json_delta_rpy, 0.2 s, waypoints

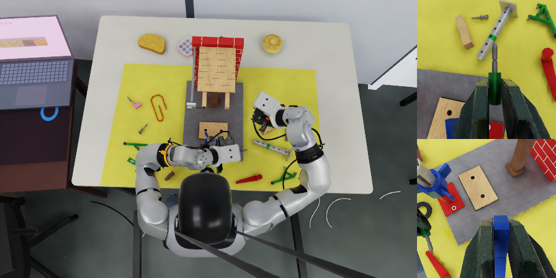R 314 -154 221, 32 57 -76, 87 -48 0, 10. L 222 -96 148, 30 -72 -62, -95 -16 -27, 10. Camera -5 0 1024, 30 -1 -96, 0 -100 1

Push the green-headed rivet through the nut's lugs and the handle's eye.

{"right": {"position": {"x": 0.0, "y": -0.1, "z": -0.1}, "rotation": {"roll": 0.0, "pitch": 0.0, "yaw": -0.1}, "grip": 0.00}, "left": {"position": {"x": -7.6, "y": 23.9, "z": 8.6}, "rotation": {"roll": -0.4, "pitch": -10.0, "yaw": -8.2}, "grip": 0.00}}
